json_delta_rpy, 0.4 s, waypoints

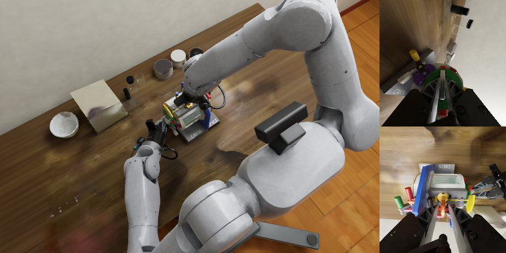R 397 -1 233, 27 1 -96, -3 100 0, 19. L 421 94 134, 60 -68 -41, 59 4 81, 9. Camera -34 286 1134, 35 -23 -91, -56 -83 0

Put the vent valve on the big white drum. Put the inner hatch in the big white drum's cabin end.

{"right": {"position": {"x": -0.1, "y": 0.0, "z": -0.3}, "rotation": {"roll": 0.1, "pitch": 0.0, "yaw": 0.0}, "grip": 0.22}, "left": {"position": {"x": -0.4, "y": -5.4, "z": -0.4}, "rotation": {"roll": -0.1, "pitch": 0.0, "yaw": 0.0}, "grip": 0.00}}
